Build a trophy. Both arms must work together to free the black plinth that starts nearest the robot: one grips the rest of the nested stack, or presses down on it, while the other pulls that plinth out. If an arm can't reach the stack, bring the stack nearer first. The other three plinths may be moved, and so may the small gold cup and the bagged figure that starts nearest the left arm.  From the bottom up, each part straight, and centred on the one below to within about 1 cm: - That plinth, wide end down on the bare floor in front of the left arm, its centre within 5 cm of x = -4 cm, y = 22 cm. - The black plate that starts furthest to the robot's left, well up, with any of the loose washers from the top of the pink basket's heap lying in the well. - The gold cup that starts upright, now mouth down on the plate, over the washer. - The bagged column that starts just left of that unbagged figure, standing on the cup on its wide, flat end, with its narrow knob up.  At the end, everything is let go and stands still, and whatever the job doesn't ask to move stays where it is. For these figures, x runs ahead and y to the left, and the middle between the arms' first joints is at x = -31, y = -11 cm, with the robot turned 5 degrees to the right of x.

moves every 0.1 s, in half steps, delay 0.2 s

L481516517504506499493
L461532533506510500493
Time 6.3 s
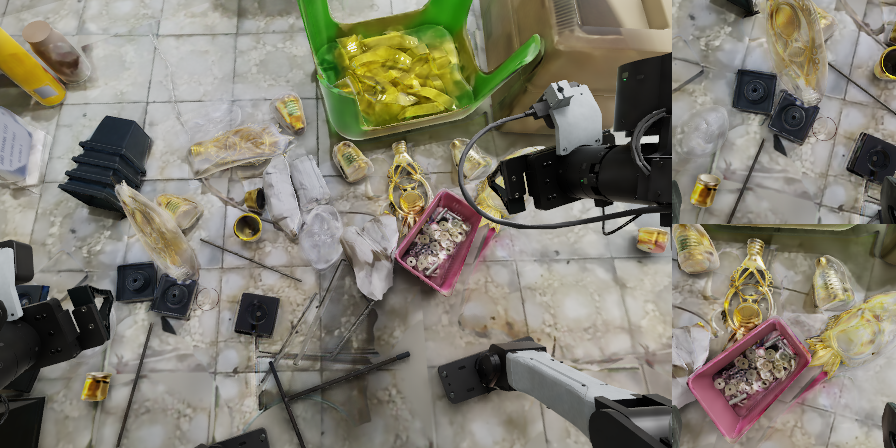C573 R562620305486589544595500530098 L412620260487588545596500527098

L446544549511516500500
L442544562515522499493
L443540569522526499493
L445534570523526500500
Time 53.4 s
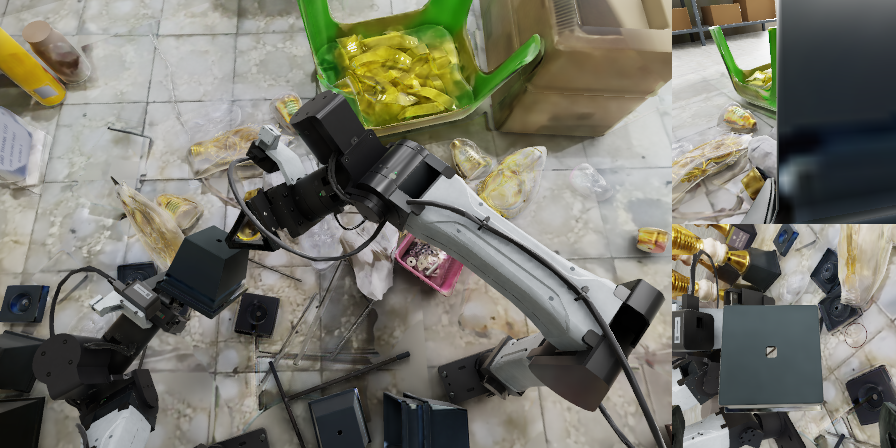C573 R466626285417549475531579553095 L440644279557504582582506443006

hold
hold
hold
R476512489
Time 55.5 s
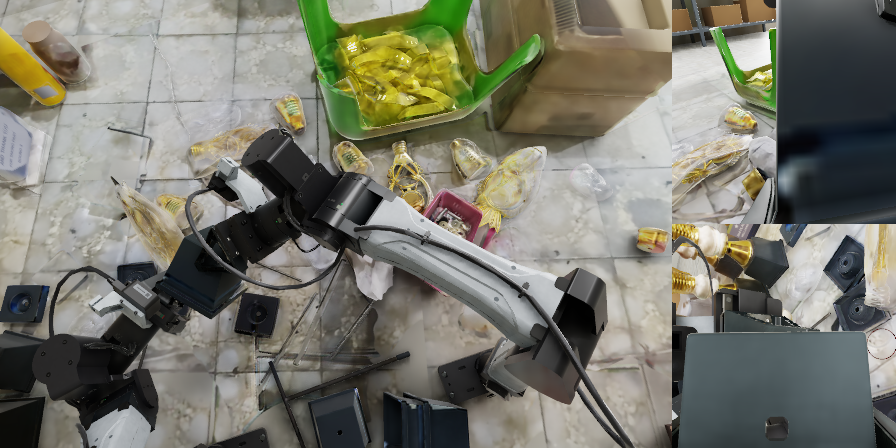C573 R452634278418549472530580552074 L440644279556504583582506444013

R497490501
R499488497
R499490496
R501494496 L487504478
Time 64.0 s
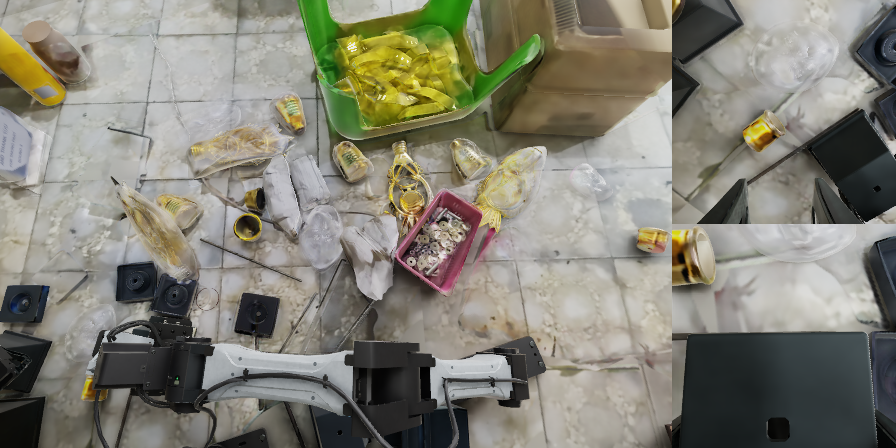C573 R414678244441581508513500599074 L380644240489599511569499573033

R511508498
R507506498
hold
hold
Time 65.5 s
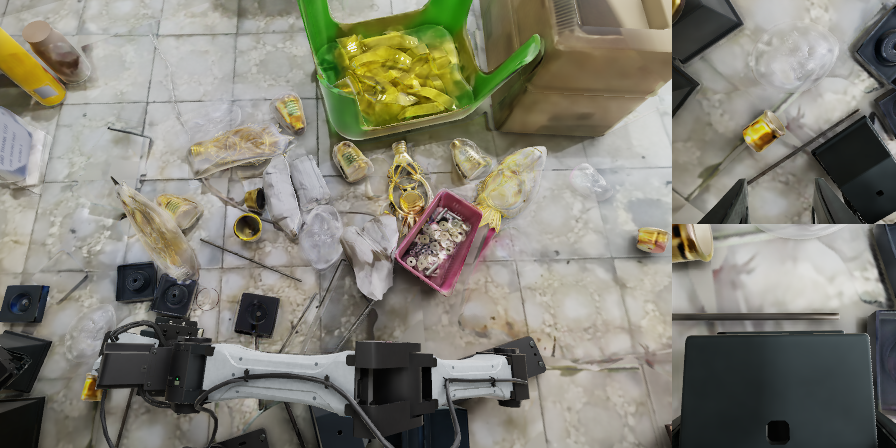C573 R417679244445583507513500599074 L380644240489599511569500573033

R486496503502502507490
R487496506502502507490
R488498504502500507490
R490496503
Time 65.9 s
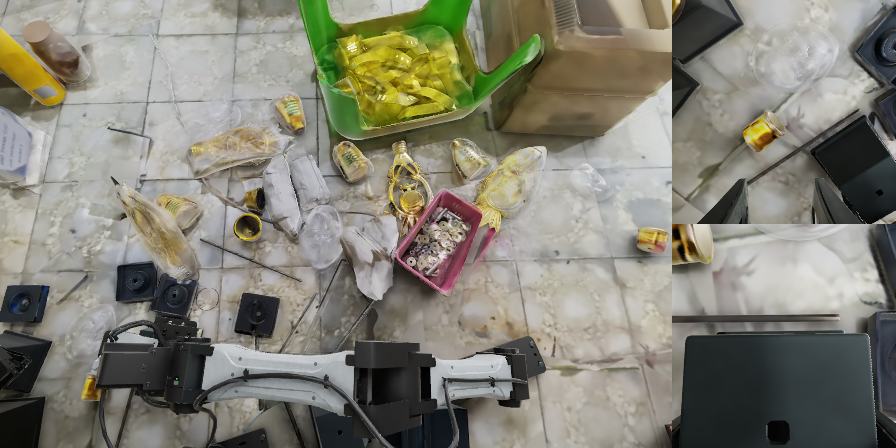C573 R416679244445583507513500599074 L380644240489599511569500573033

R493496502
R497498501
hold
hold
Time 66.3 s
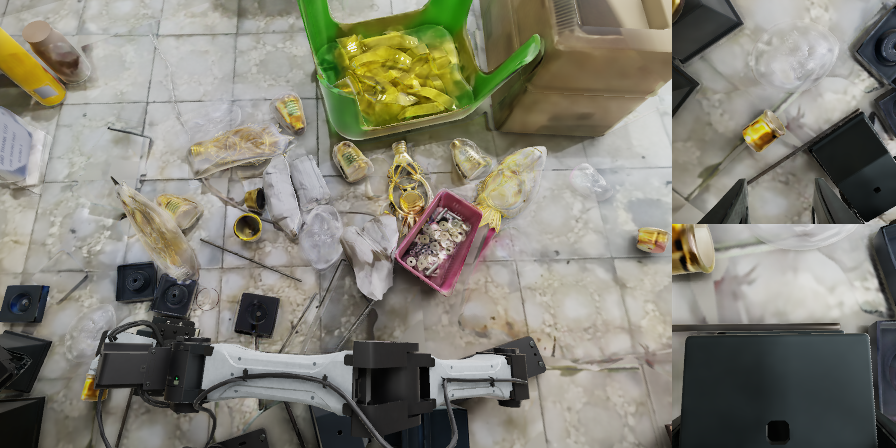C573 R415679244443582507514501599074 L380644240489599511569499573033

hold
R504498499
R504500499
R504500499
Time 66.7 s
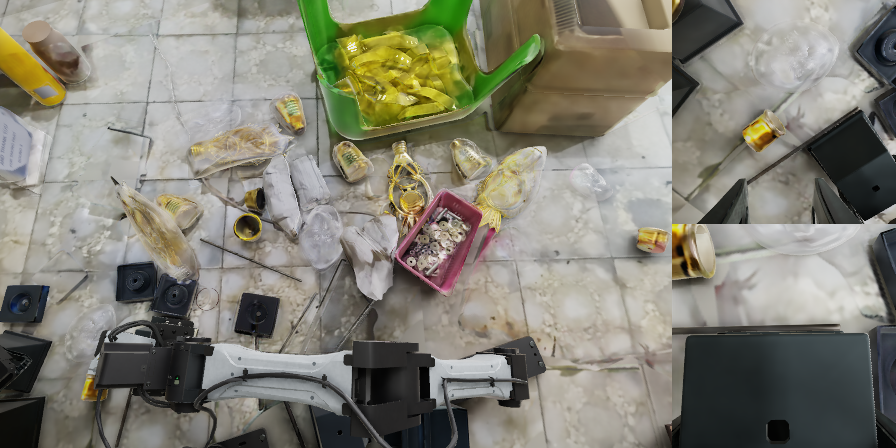C573 R414679244442581507514501599074 L380644240489599511569499573033

R504498499
R504500499
R504498499501500498522
R506498500501500498522
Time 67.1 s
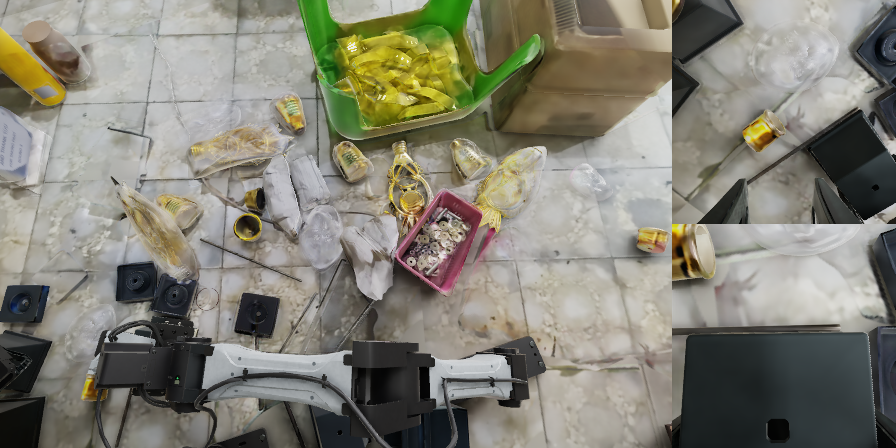C573 R414679244442581507514501599074 L380644240489599511569499573033

R504498499501500498520
R500490500
R498486499
R497486501
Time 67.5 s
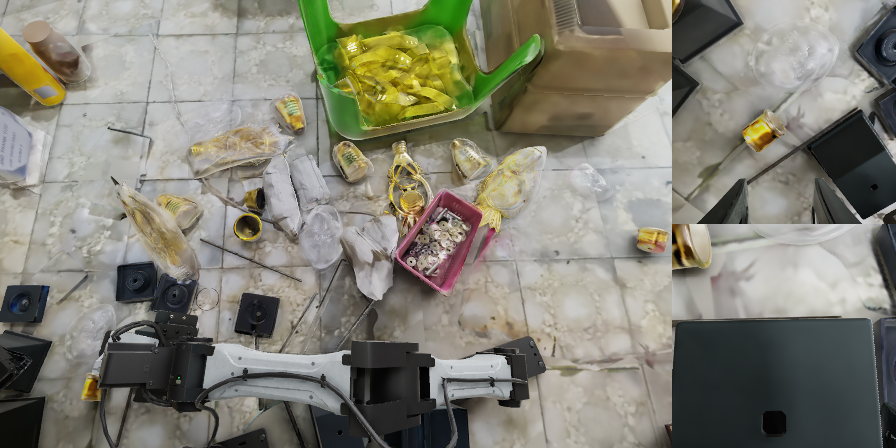C573 R415681244443582507514501599095 L380644240489599511569499573033

R497472501 L487514523502486507500
R496458501 L473528546505472515500
R494460500 L474526544506474513500
R511446504502498501494 L468522554507474515508
R533442510502496494494 L461522556508470518508
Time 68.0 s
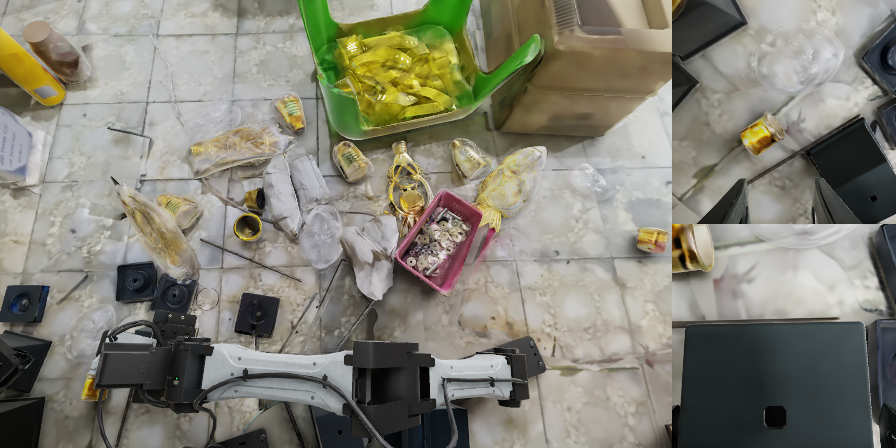C573 R415677244442581507514501599095 L380648243486599510563501578033

R545424510503496492500 L461530560507468517500
R561416520506492494485 L461534562507468517500
R574420531508490495485 L459532562508466518500
R588440538510490491492 L457530561508466520500
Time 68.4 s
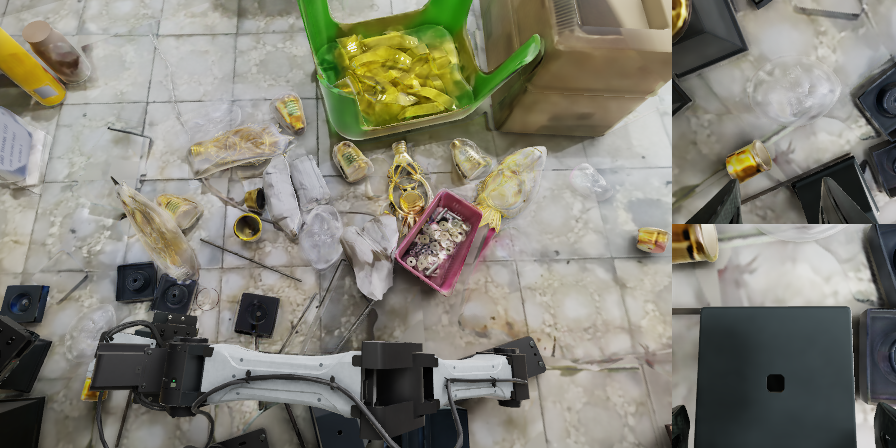C573 R420672244447584507511499599083 L376651249479597510552503585040

R571466534508492490500 L466522547507472517500
R570480530509490488485 L463522548507474517508
R573484526507488488485 L463524548507472517508
R589480530508486484492 L459530555507470517500
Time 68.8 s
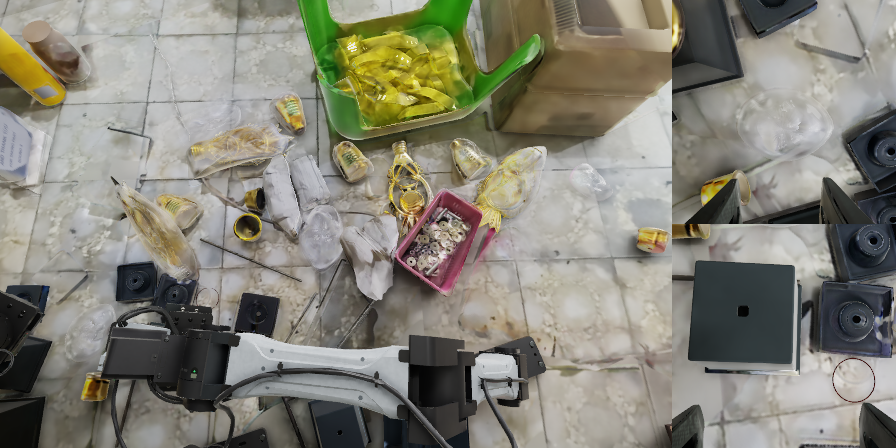C573 R431664249449586509508494600069 L372655255472596509540504592044

R567472526507488492500 L466524547507476515500
R570468525507488492485 L460524545507476517509
R577474523506488489485 L454522545508474518509
R590478526505488485492 L450532550508472520500
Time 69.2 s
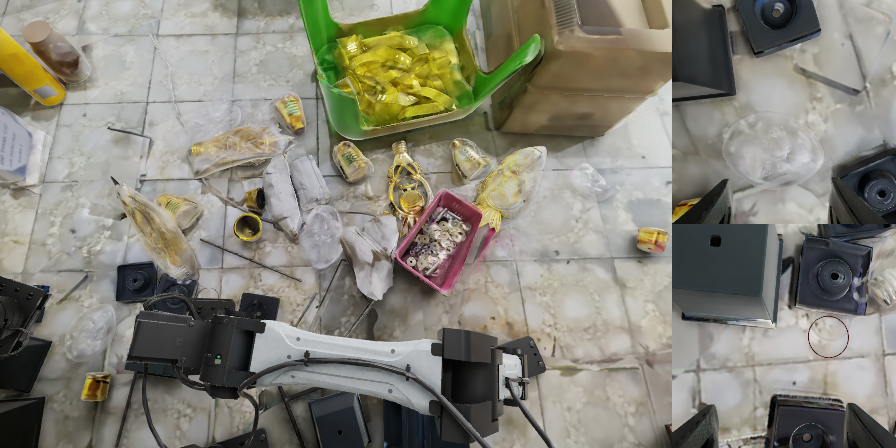C573 R442662254454588510502490599055 L368660260466594506529504596052

R572482524504490489500 L457524544507478515500
R574482525504490489488 L453516541508482518514
R579488524502490488489 L450510537508484518514
R594492528502492484494 L444514537508484518507
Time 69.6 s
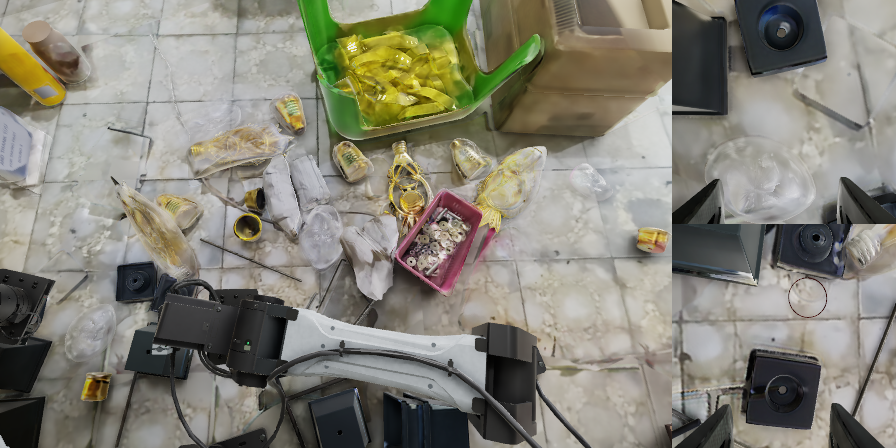C573 R452659258458590512498486599042 L364666263463593502518505598063

R575490521502494488500 L452510534507486515500
R575490521500494487500 L449510530507488515514
R580496520500494487500 L445508529509488516514
R596500528499496485500 L437514528509488516507
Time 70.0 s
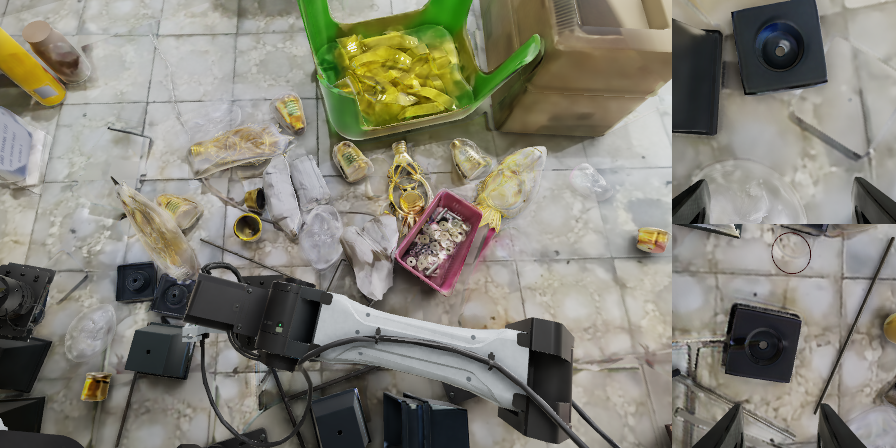C573 R462657262463592513495485599037 L360670265460592501514505599073

R579500522498498489500 L443510522507488515500
R575498521496498488500 L442512519505488515513
R578504520494498487500 L439510521507488515513
R594510523493500485500 L433514521507486515507
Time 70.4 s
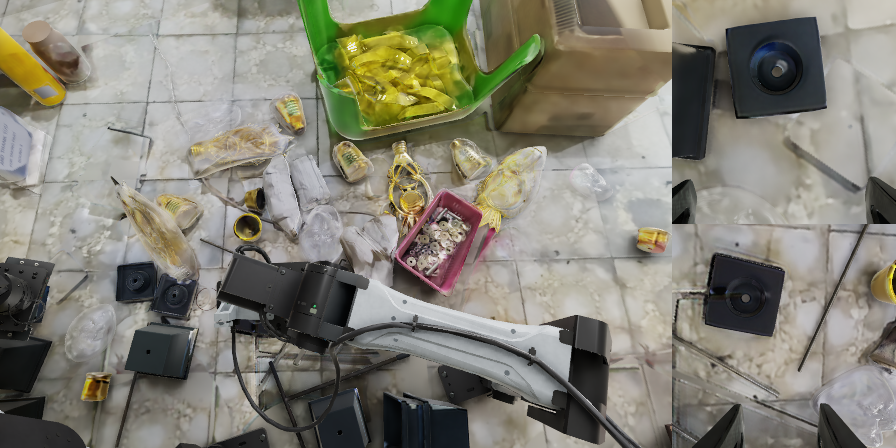C573 R474656267468594514494484598037 L355674267458591500509504599090

R579506518494500487500 L441512517506488513500
R577504515496498488500 L454502515506490513500
R579504516494498487500 L467492516506494513500
R594508521493500485500 L473488516504496512500
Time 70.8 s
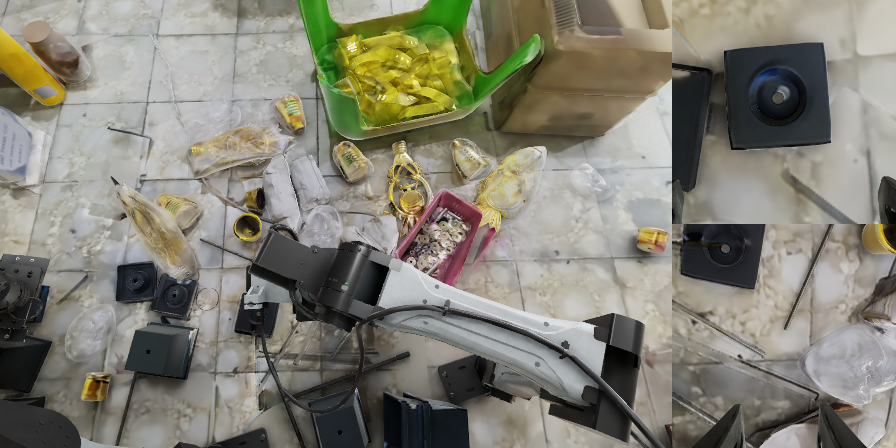C573 R485657272473595514495485599037 L349678267456590499505503600096

R577506515494500487500 L476490515505496510500
R577506511494498487500 L478490513503496510500
R581508510492498487500 L478490513503496510500
R595510519491500484500 L481492512504496508500
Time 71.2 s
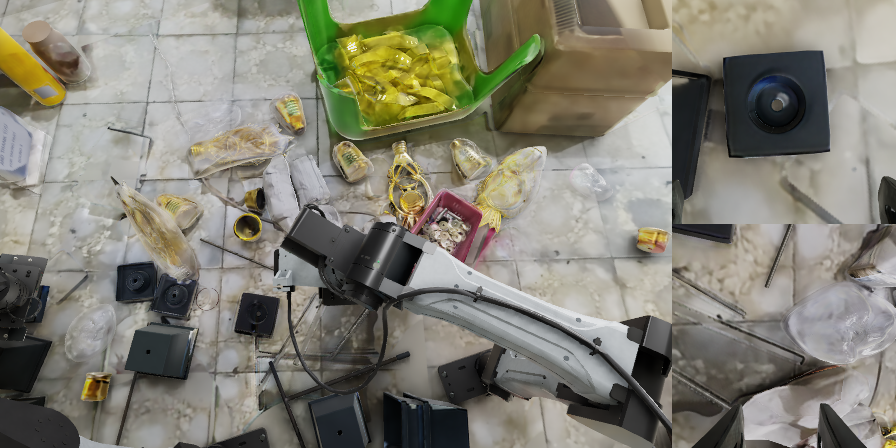C573 R496657277478596514497485599037 L349678268455589500505502600096

R579508511492500487500 L487498508502498505500
R578510507492496487500 L494500504
R583512506492496487500
R596514516490500486500
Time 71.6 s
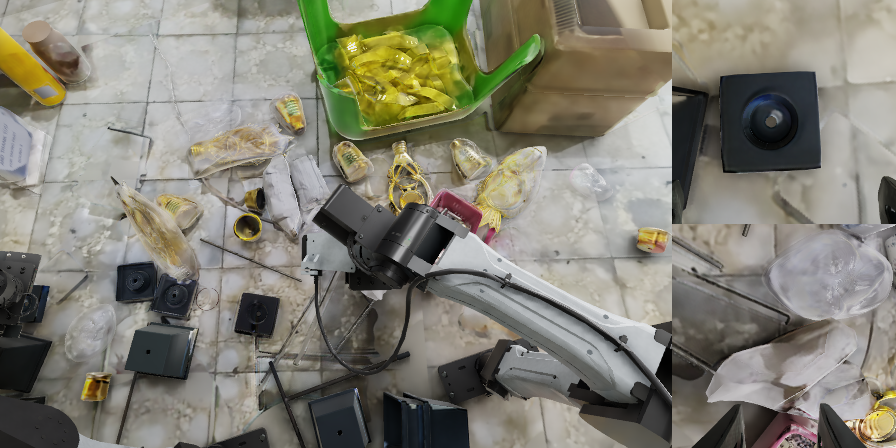C573 R507658282483598514498486599037 L346677269452588501503501600096

R576510508491498488500
R573516505490498488500
R577524504488498487500
R592530510486500484500
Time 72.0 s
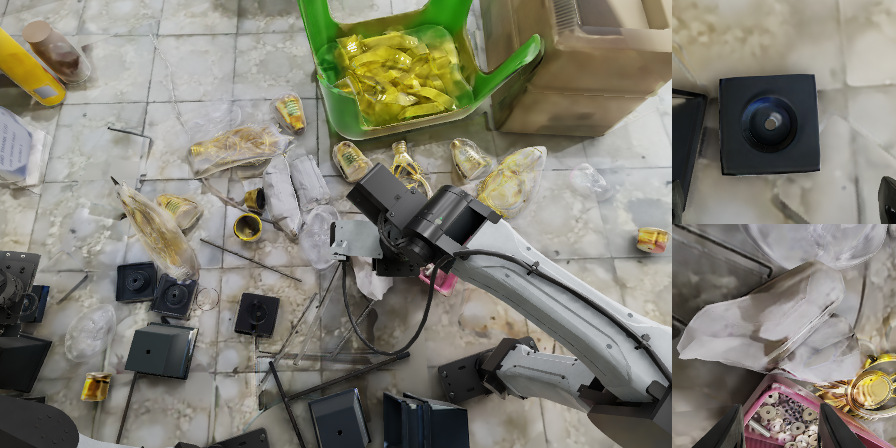C573 R518658287488598513500487599037 L346677269452588500503501600096

R573524503489500490500
R566530498488498491500
R568538501486498491500
R574546507486502491500
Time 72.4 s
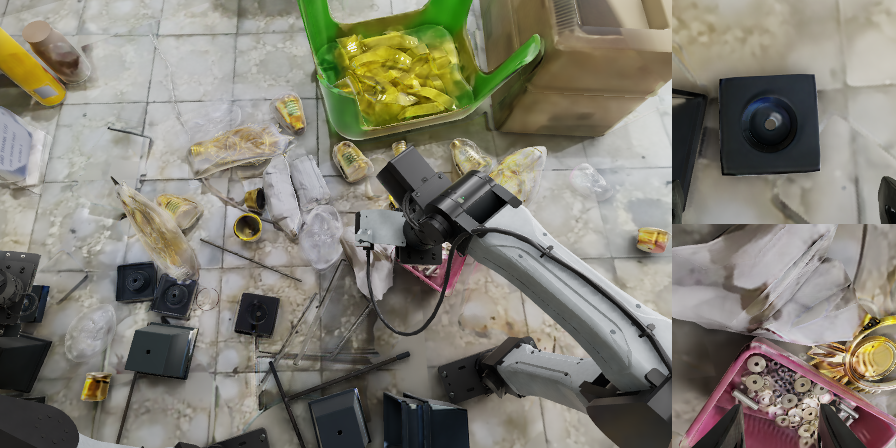C573 R528662291493599511502490599037 L346677269452588500503501600096

R557538508489500494500
R542538507489498496500
R534538506491498497500
R532542505489500496500
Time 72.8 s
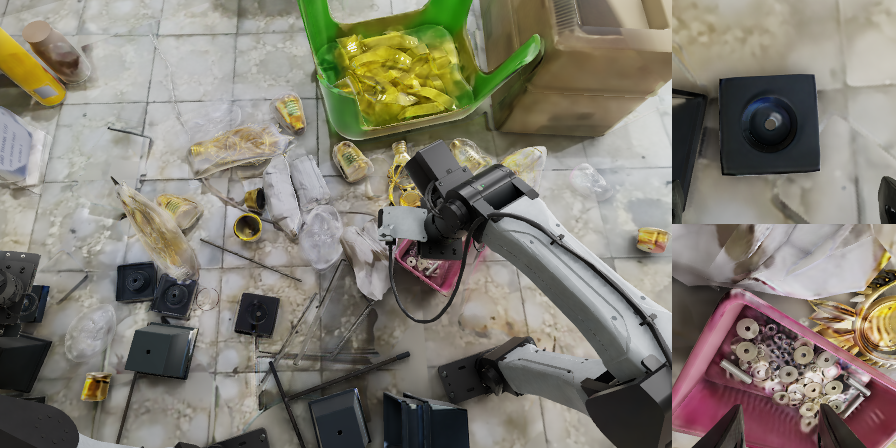C573 R539667294497600507505494600037 L346677269452588500503501600096

R527544501489500496500
R523540500488500498500
R520534499490500498500
R518532498490500498500
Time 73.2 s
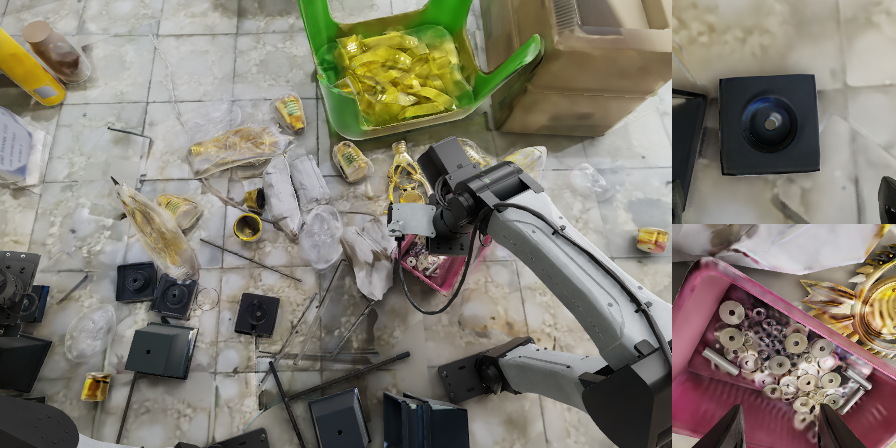C573 R544671296499600505506495600037 L346677269452588500503501600096

R517530495490500498500
R517530493488500498500
R517530493488500498500
R513528492488500498500
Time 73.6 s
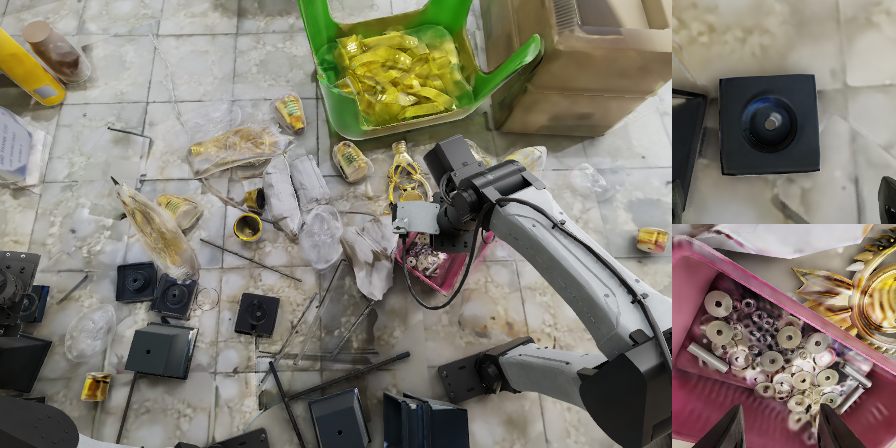C573 R546673297499600505507495600037 L346677269452588500503501600096

R509526488490500498500
R507522488490500498500
R507520486490500498500
R505518487490500498500
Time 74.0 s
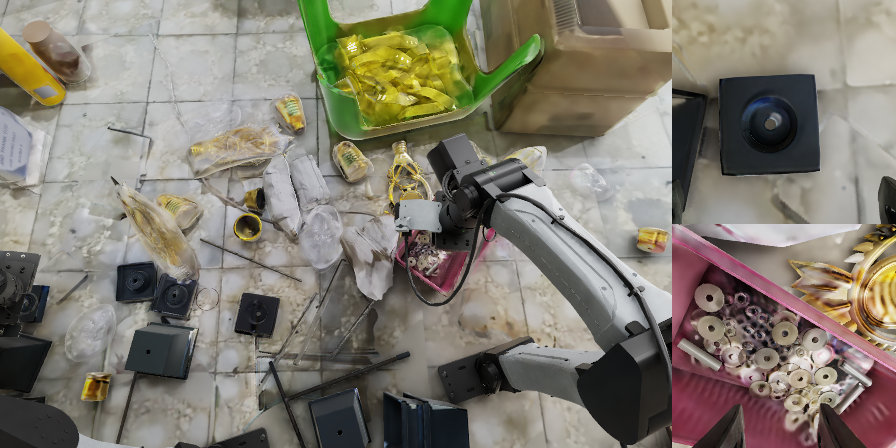C573 R547674298499600504507496600037 L346677269452588500503501600096

R505518487490500498500
R505516487492500499500
R503510491494500500500
R500504494
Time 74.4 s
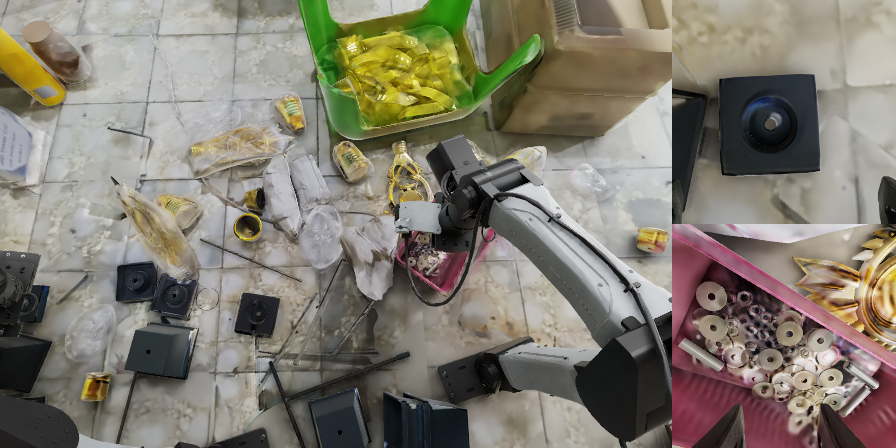C573 R548676297500600501507499600037 L346677269452588500503501600096

hold
hold
hold
hold
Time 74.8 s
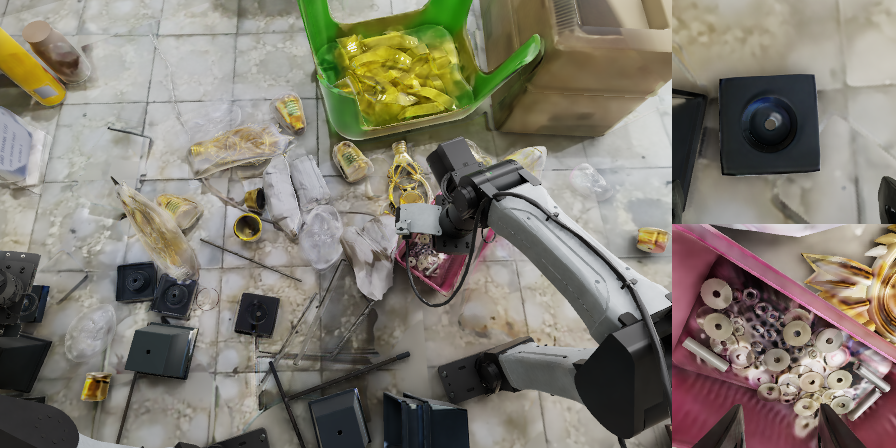C573 R548676296500600500507500600037 L346677269452588500503501600096

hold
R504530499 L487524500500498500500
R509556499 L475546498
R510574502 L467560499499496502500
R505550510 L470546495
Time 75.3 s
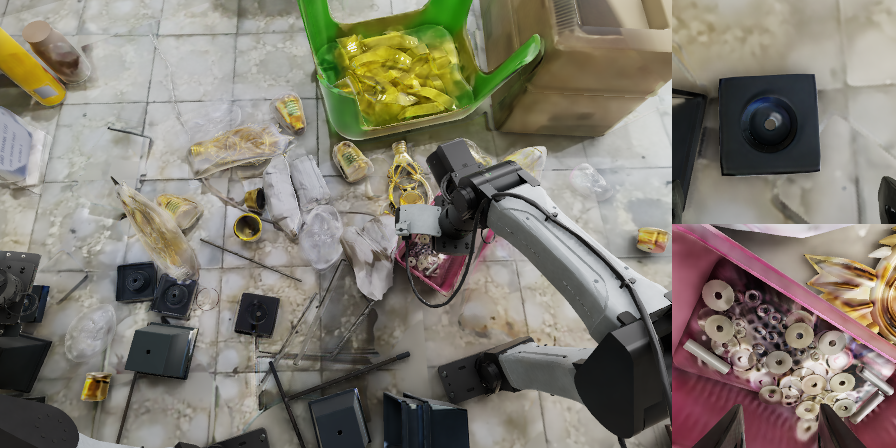C573 R548680295501600498507502600037 L346679270452588500503502600096

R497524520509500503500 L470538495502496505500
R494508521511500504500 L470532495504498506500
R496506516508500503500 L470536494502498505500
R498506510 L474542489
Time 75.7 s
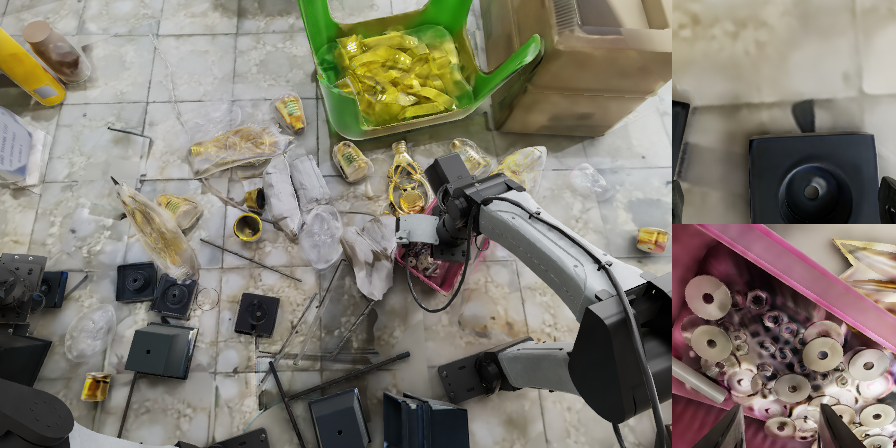C573 R549687295501600498507502600037 L342685270452587500501501600096

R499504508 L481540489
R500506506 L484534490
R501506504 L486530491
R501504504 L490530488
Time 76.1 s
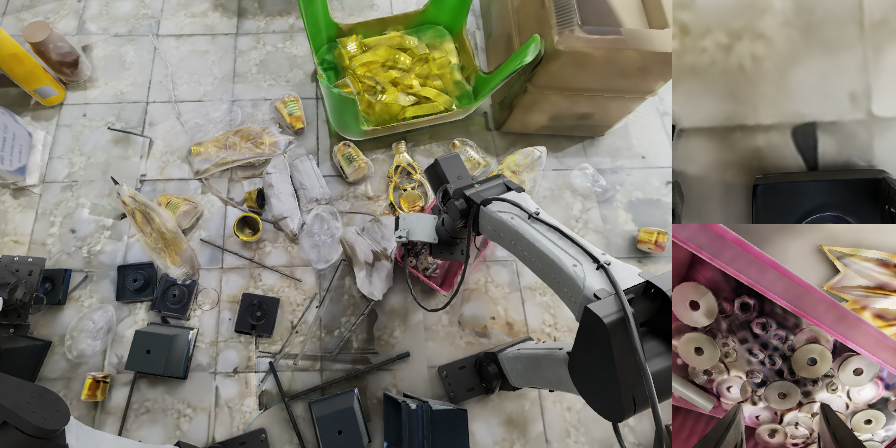C573 R549687295500600499507501600037 L339689270450587500501500600096

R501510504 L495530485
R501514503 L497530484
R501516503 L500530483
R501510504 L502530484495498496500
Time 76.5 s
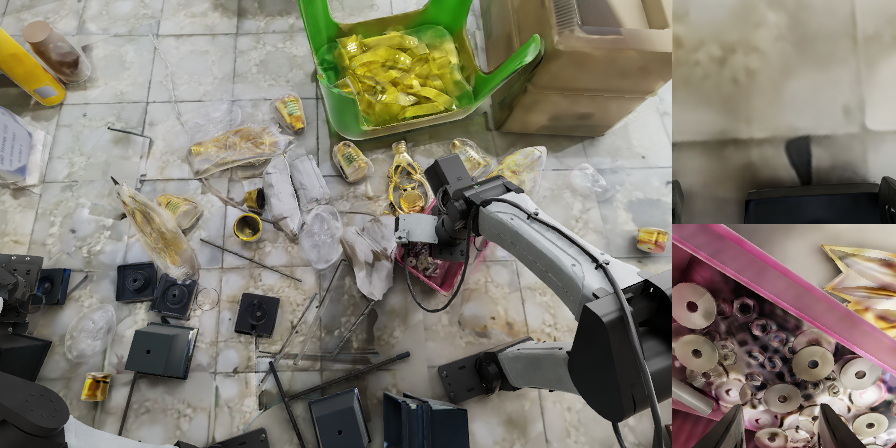C573 R549689295500600498507502600037 L337689271449586501501499600096

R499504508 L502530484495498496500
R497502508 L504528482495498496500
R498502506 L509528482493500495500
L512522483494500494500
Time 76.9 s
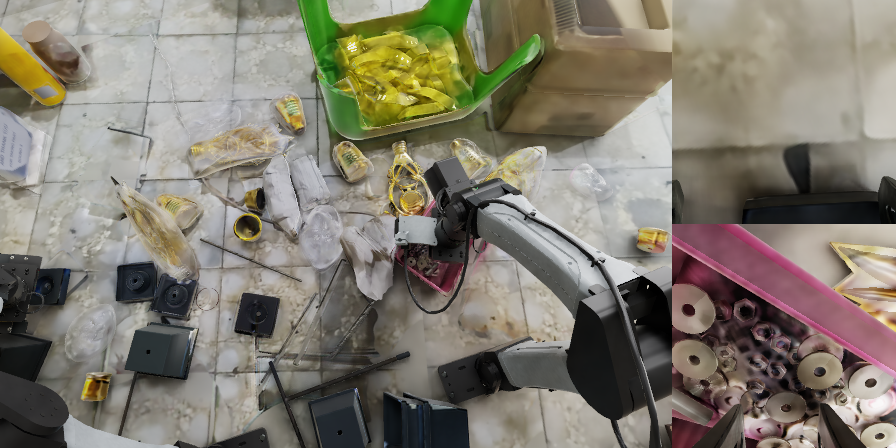C573 R549690295500600498507502600037 L336689271448585502500498600096

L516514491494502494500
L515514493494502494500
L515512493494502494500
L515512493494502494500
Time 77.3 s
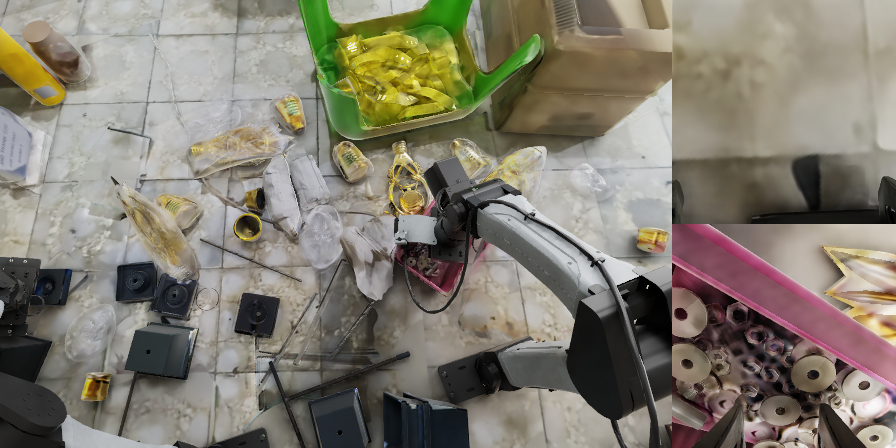C573 R549690295500600500507500600037 L335691270447585502499498600096

L515512493494502494500
L515512493494502494500
L513510492494502494500
L512510491494500494500
L512510491494500494500
L512510491496500494500
L510510491495500496500
L510510491495500496500
L510508491495500496500
L510510491495500496500
L510510491495500496500
L510508491495500496500
L510508491495500496500
L518480498496500494500
L528448506496500494500
L550448516495498490500
L559444538503496492500
L552434563513494500500
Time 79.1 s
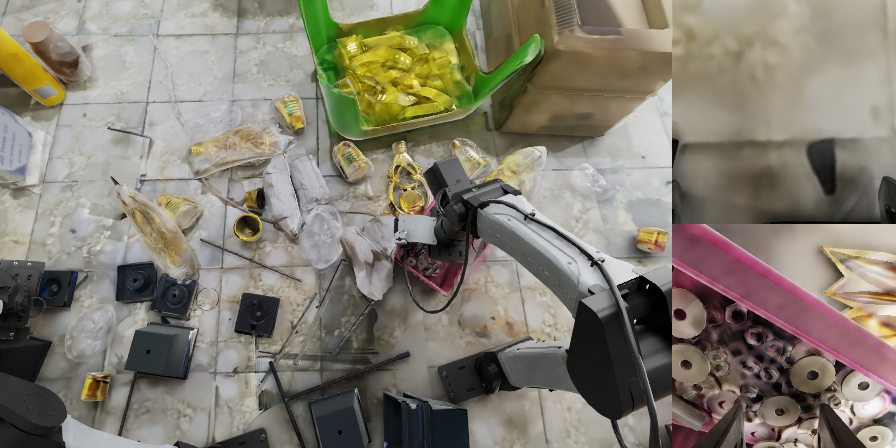C573 R549690295500600500507500600037 L341693266455589494499506600096

L546436568518492502500
L528438563523492506500
L505440557526490509500
L488440551529492513500
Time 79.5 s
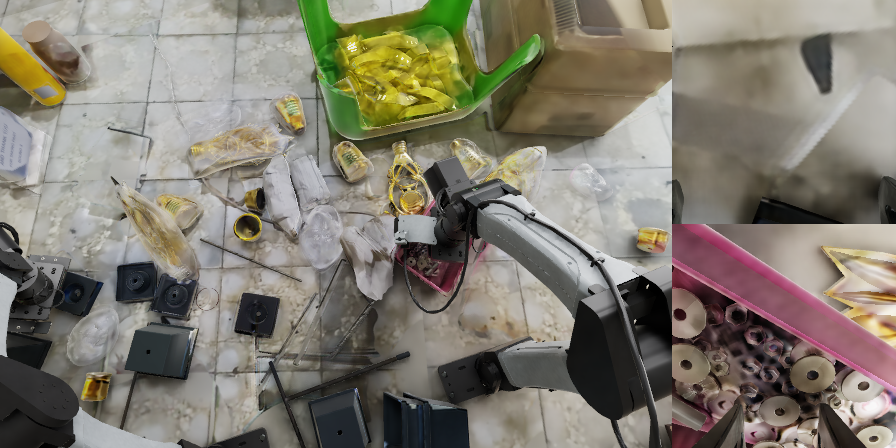C573 R549690295500600500507500600037 L352692269462592488501513599096

L473452550529494515500
L465464551529496515500
L462470552529496515500
L458476553529496515500
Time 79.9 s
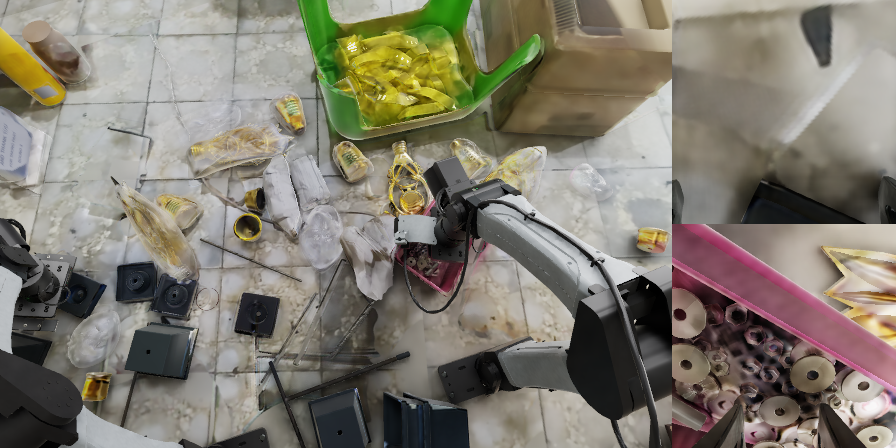C573 R549690295500600500507500600037 L353692269463592487499514599096

L457482555531496515500
L456486557531496515500
L454492556531496515500
L452496557529496515500
L450502556529496515500
L450502556529496515500
L453502553529496515500
L454500551529496515500
L454500551529496515500
L454500551529496515500
L454500551529496515500
L454500551529496515500
L454500551529496515500
L454502551529496515500
L454502551529496515500
L454500551529496515500
L454502551529496515500
L454502551529496515500
L500500500500500500500
hold
L497500503
L499502504
L499502504
L499500504
L499502504
L499500504
L499502504
L496482505
L494464506
L492434505
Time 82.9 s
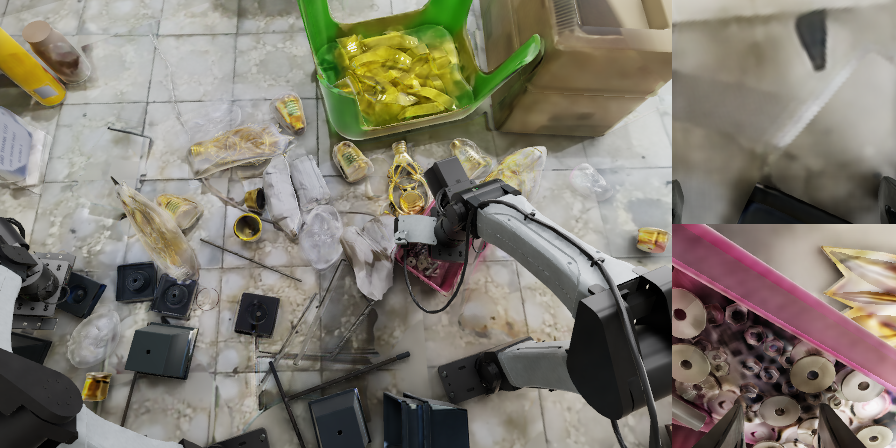C573 R549690295500600500507500600037 L353692270463592487499514599096

L487404512507498505500
L496400528519510505500
L501402545533520508500
L497412550538518512500
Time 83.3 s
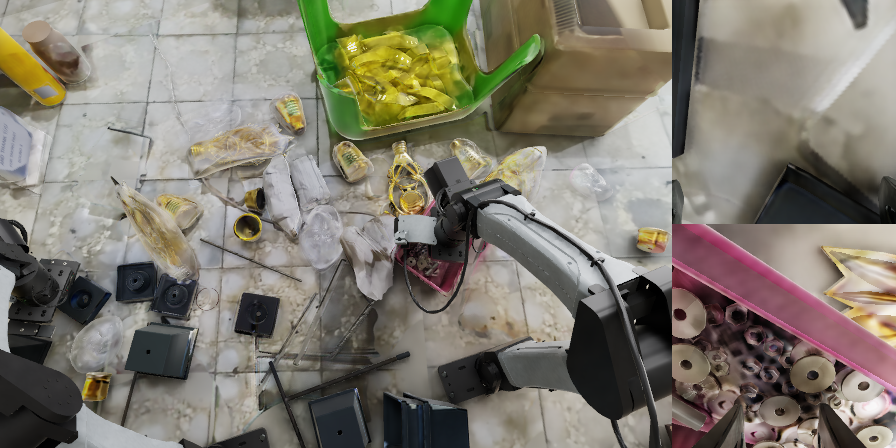C573 R549690295500600500507500600037 L358689265472593477504525597096

L499410557542522513500
L493412566546522514500
L493418566548522515500
L479420569546516519500
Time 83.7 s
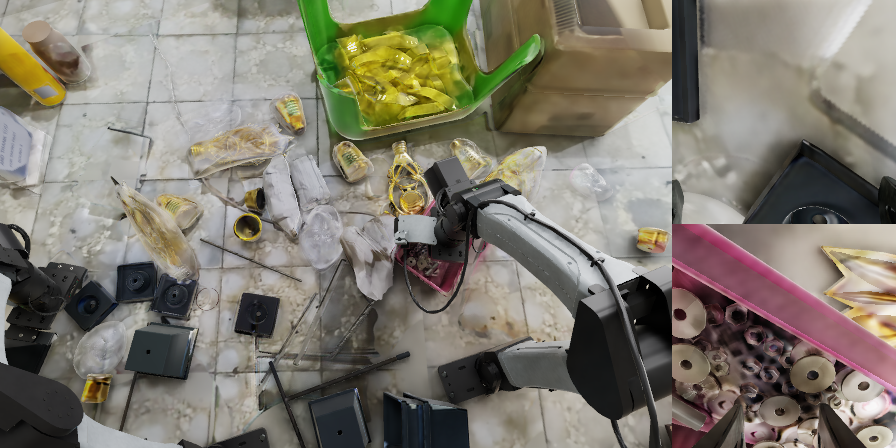C573 R549690295500600500507500600037 L364687263478596480515523596096

L473422575548514521500
L468426578549512524500
L470426578549512524500
L467426580551512525500
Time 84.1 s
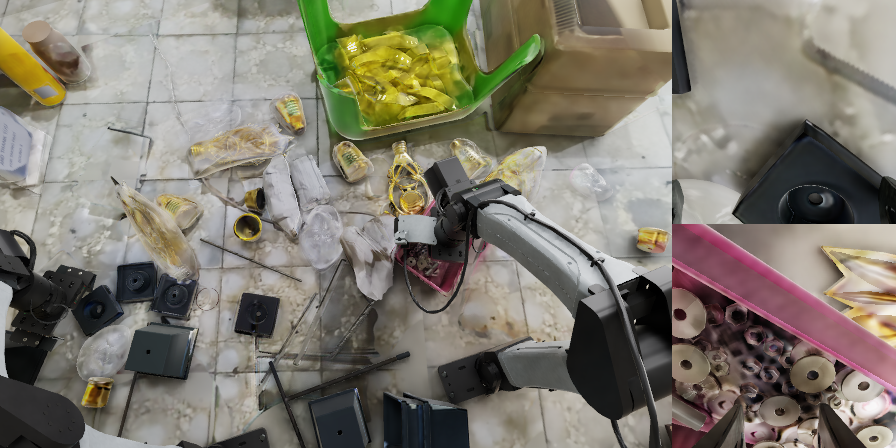C573 R549690295500600500507500600037 L369687261484597484525520595096

L466426583551512525500
L465426585553512525500
L459424585550508527500
L452422585549504530500
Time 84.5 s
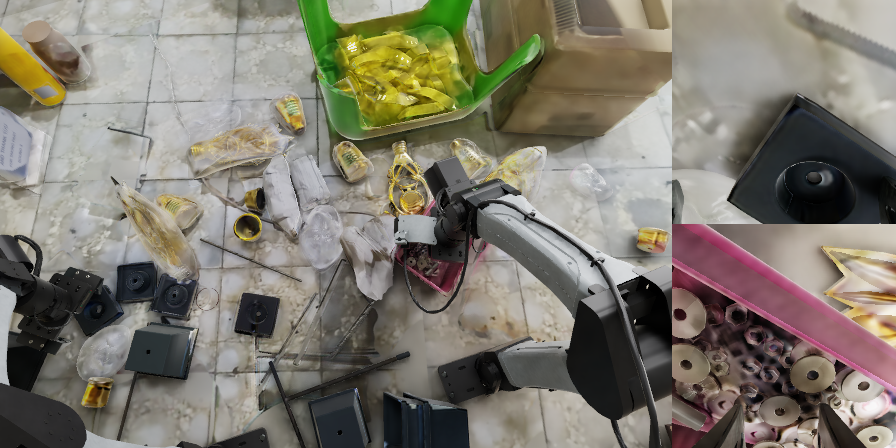C573 R549690295500600500507500600037 L372687261487598488532516593096

L449422584548500532500
L447422583546498531500
L447420581546498531500
L447420583546498531500
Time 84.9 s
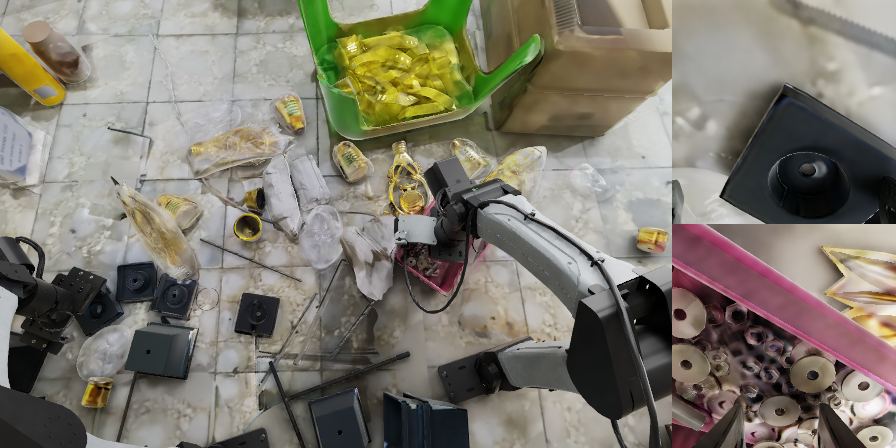C573 R549690295500600500507500600037 L373688261488599489534514593096

L446424578543498533500
L450436569537498528500
L454456556530498523500
L464476542522496516500
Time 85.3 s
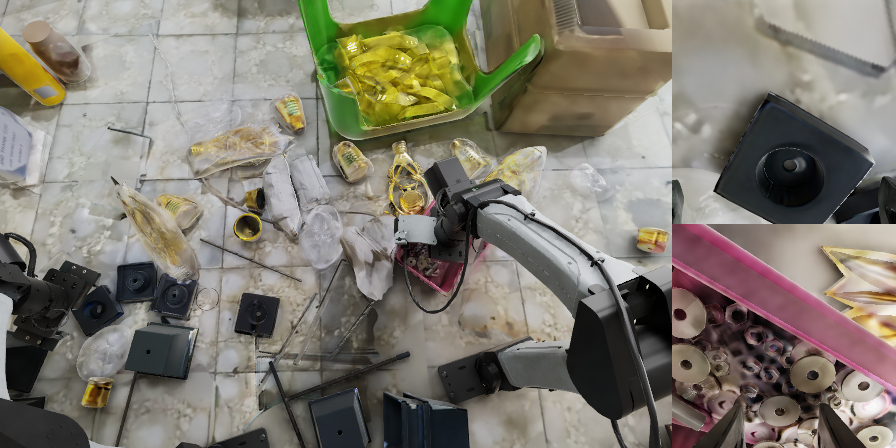C573 R549690295500600500507500600037 L371681266482598500534507594096

L475490529515496512500
L481494519510498508500
L487496512506498506500
L492498505
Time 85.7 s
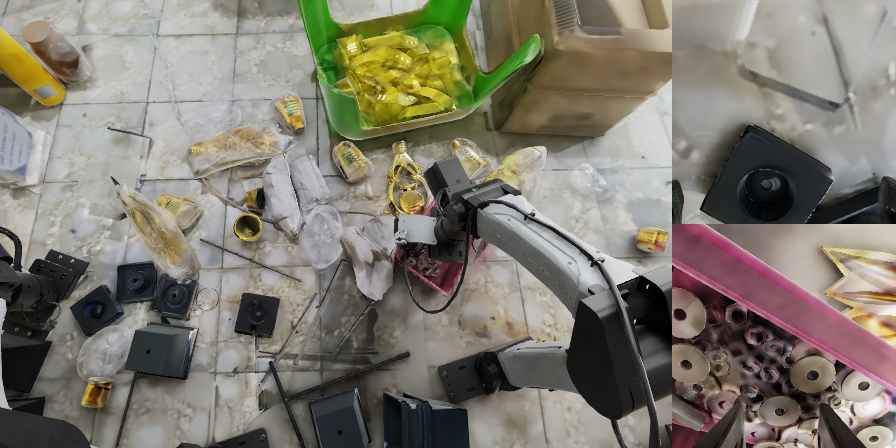C573 R549690295500600500507500600037 L368678270476597507533501594096

L496498501
hold
hold
hold
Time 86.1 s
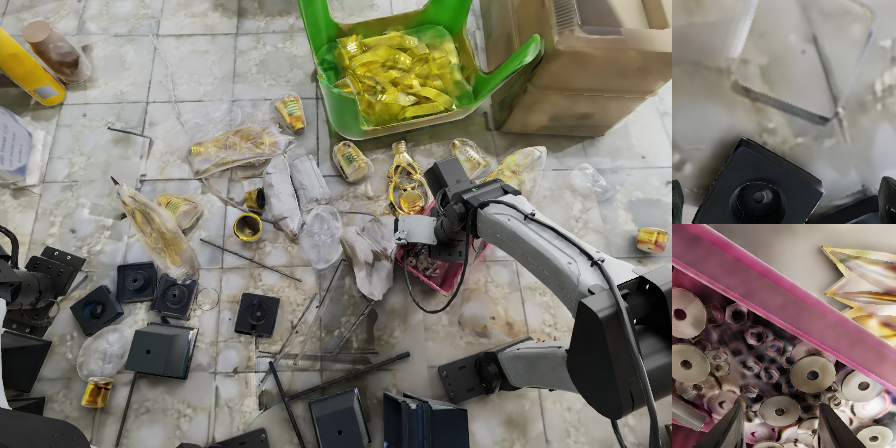C573 R549690295500600500507500600037 L367678272475596509532500595096

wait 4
L503504497497516497500
L506506496495532496500
L508508495495548496500
L511512493493556495500
L510514489494558494500
